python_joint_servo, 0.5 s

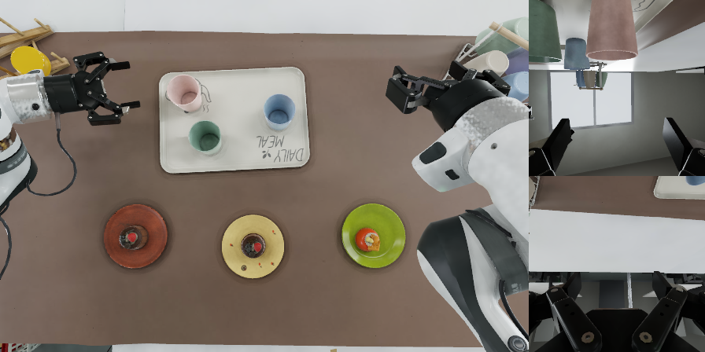R joints 28 -6 -15 -120 -19 162 -156, 674 -252 357, 74 8 -67, -9 100 2, 87. L joints 13 32 -13 -96 -76 113 -57, 727 268 165, 28 -92 -29, 96 29 1, 87. Camera 443 -1 862, 12 -1 -99, 0 -100 1
right.servo_j([0.482, -0.101, -0.269, -2.096, -0.336, 2.828, -2.719])
right.gripper.move(0.087)
left.servo_j([0.223, 0.550, -0.232, -1.677, -1.334, 1.975, -0.990])
left.gripper.move(0.087)

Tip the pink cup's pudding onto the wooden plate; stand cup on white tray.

left.servo_j([0.221, 0.555, -0.225, -1.665, -1.298, 1.949, -1.027])
left.gripper.move(0.088)
